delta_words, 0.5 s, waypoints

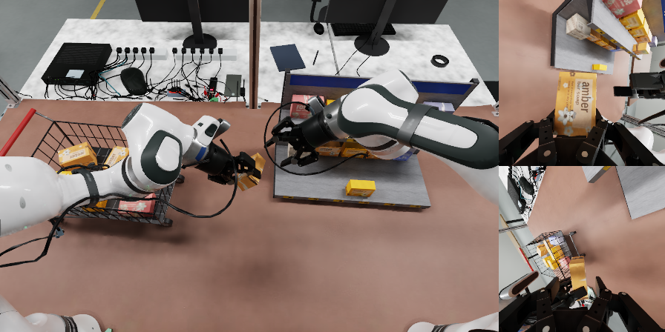R 72 640 446, -70 71 -2, 65 63 -43, 68. L 2 691 396, 70 72 -1, 72 -70 0, 63. Camera 1011, 0 84 54, 100 0 0

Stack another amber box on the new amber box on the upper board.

R left 1 down 5 tipaway 2 open 1 L right 8 down 2 away 7 ccw 1 close 40
